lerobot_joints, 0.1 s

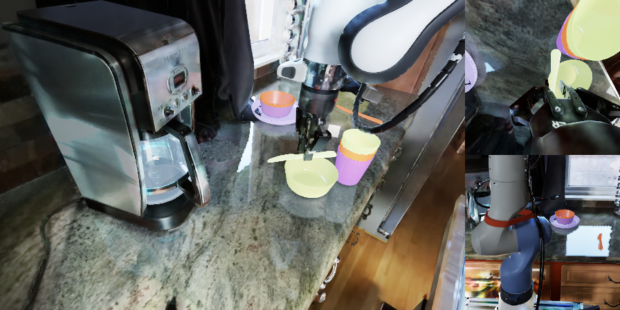R joints 24 -3 -18 -146 -1 144 -43, 451 59 66, 0 1 -100, -76 65 1, 32. Camera 257 546 422, 53 -60 -60, -75 -66 1
{"j1.pos": 24.4, "j2.pos": -3.0, "j3.pos": -17.5, "j4.pos": -145.7, "j5.pos": -0.9, "j6.pos": 143.9, "j7.pos": -42.6, "grip.pos": 36}

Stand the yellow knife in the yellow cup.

{"j1.pos": 24.4, "j2.pos": -0.7, "j3.pos": -17.5, "j4.pos": -145.7, "j5.pos": -0.4, "j6.pos": 145.6, "j7.pos": -43.3, "grip.pos": 36}
